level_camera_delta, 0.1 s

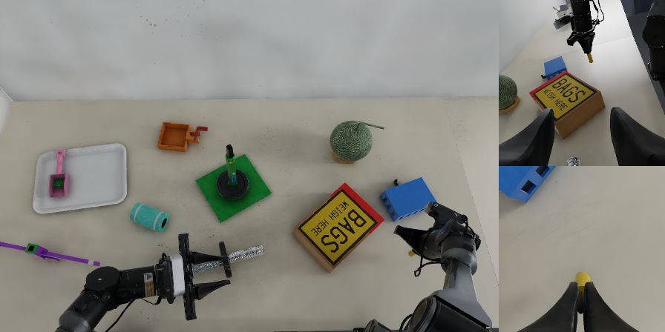R 427 957 228, 8 99 15, 87 0 -49, 5. L -56 799 144, 95 24 19, 12 29 -95, 43. Camera 1046, 0 90 43, 100 0 0

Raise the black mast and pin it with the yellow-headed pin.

R500500500500500500495 L499512494498501504499
